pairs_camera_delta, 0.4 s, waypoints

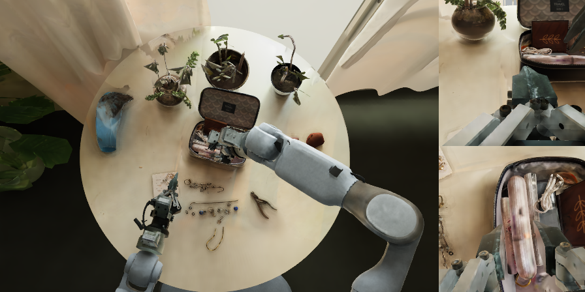R -22 15 1305, -46 8 88, 24 -95 21, 31. L -130 88 1263, 26 -85 45, 96 27 -5, 0. Camera 1353, 0 -20 -98

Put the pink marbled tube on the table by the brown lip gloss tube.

R: position x=+2 y=+4 z=+37 rotation rx=+0.5 ry=+0.8 rz=+0.2 grip=+1 | L: position x=+0 y=+0 z=+0 rotation rx=+0.0 ry=-0.1 rz=+0.0
